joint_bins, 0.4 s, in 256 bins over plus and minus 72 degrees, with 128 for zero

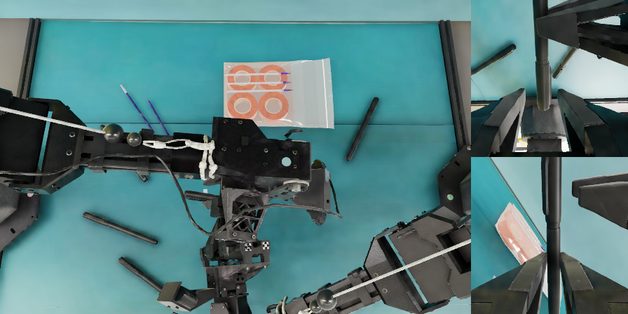R joints 28 54 -18 -80 109 66, -32 18 104, 99 10 8, -2 -49 87, 9. L joints -3 36 -32 0 116 1, -21 44 151, 2 50 -87, -100 5 0, 25. Camera -167 7 801, 30 0 -95, 1 -100 0

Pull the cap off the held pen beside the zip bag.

128 128 128 128 128 128 0 128 124 140 128 120 128 110
